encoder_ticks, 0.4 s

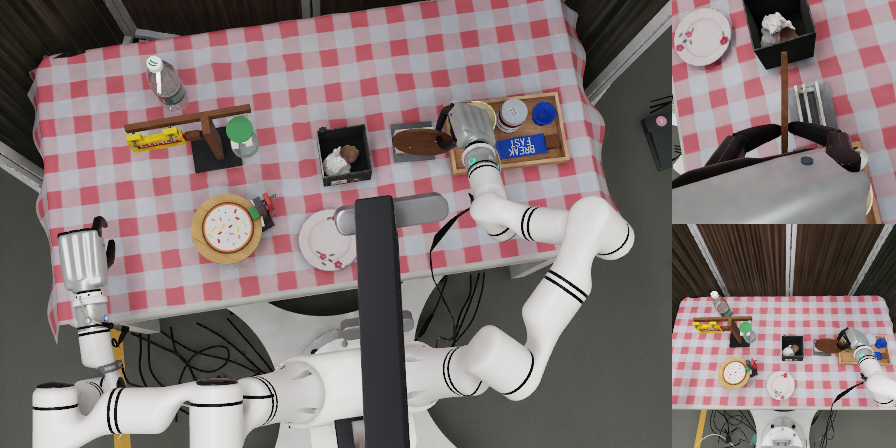R joints 56 -61 18 -109 6 50 -30, 465 -232 180, 1 51 -86, 97 -22 -13, 5, tips 2 84 126, 4 115 131, -8 89 82, -26 88 79, -46 93 78. L joints -8 -67 -1 -88 81 88 5, 352 437 215, 52 -25 -81, 85 9 52, 26, tips -3 71 131, -1 120 138, 9 85 83, 27 86 78, 45 93 75. Camera 37 37 1814, 17 -2 -99, -14 -99 0
2682,1357,2257,813,2116,2618,1708,5,2,84,126,4,115,131,-8,89,82,-26,88,79,-46,93,78,1957,1282,2036,1044,2972,3048,2100,26,-3,71,131,-1,120,138,9,85,83,27,86,78,45,93,75

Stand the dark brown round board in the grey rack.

2742,1284,2217,937,2030,2601,1637,0,2,84,126,4,115,131,-8,89,82,-26,88,79,-46,93,78,1957,1282,2036,1044,2972,3048,2100,30,-3,71,131,-1,119,138,9,85,83,27,86,78,45,93,75
